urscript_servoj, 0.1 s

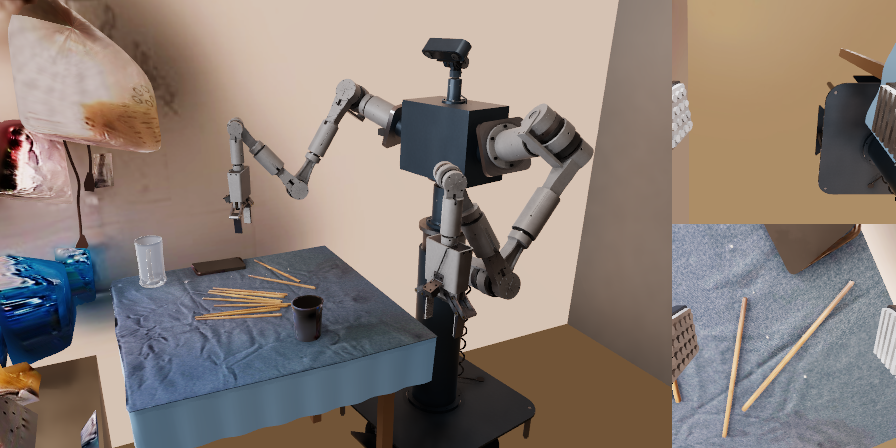R joints -57 93 132 -107 -9 139 16, 451 -413 151, -2 1 -100, -69 -73 1, 81. L joints 43 93 -98 -108 -23 149 -29, 377 425 166, 1 -1 -100, 0 -100 1, 81. Camera 1167 1184 794, -53 -78 -34, -83 56 0
servoj([-0.9990, 1.6307, 2.3086, -1.8757, -0.1583, 2.4302, 0.2732]) # right
rq_move(0) # right
servoj([0.7494, 1.6200, -1.7173, -1.8880, -0.3936, 2.6026, -0.5146]) # left
rq_move(0) # left

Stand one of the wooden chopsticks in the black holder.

servoj([-0.9839, 1.6357, 2.2919, -1.8421, -0.1535, 2.4024, 0.2862]) # right
servoj([0.7505, 1.6200, -1.7173, -1.8880, -0.3936, 2.6021, -0.5146]) # left
